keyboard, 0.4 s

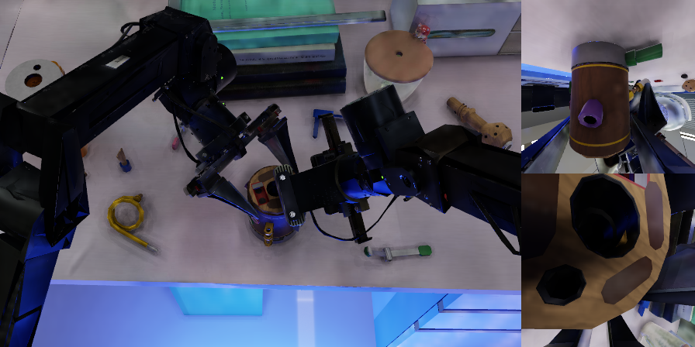R 74 642 331, -43 85 31, -27 -45 85, 12. L 12 596 297, 65 50 -57, 66 0 75, 72. Camera 682, -1 88 48, 100 1 0

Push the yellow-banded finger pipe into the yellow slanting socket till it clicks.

R> a2 r2 s2 x7 L> x41
